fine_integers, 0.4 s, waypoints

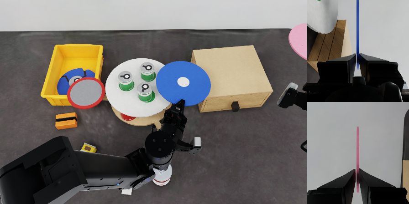R 364 -393 308, 97 -26 -1, -1 0 -100, 4. L 347 -82 155, 92 -40 -3, 1 -5 100, 4. Camera 6 -3 734, 51 0 -86, -1 -100 -1
36384,-39299,30837,-10748,14069,-13943,387,34722,-8164,15488,14271,8943,9234,387

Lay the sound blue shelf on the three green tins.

36389,-39290,30820,-10757,14056,-13952,0,36381,975,17076,14235,7922,8173,0
